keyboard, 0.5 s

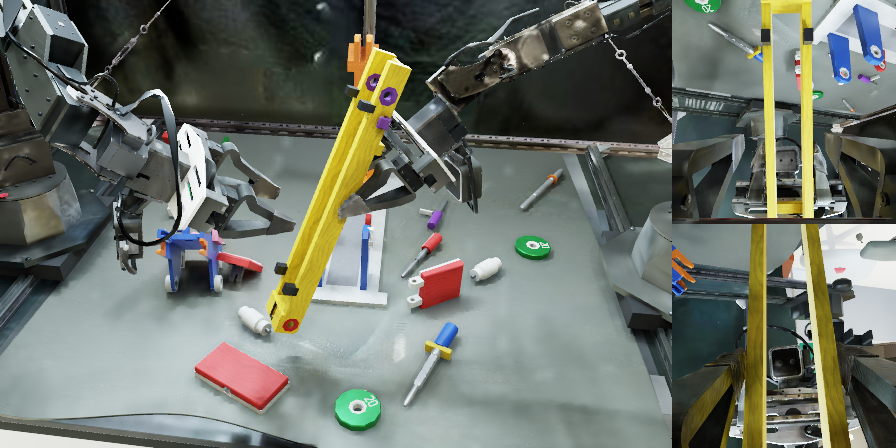R 2 370 601, -75 62 -24, 30 -1 -95, 48. L -63 369 575, 75 61 25, -30 -1 95, 62. Camera 587, 0 56 83, 100 0 0

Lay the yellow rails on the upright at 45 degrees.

R> x44 L> d14 f9 w4 z2
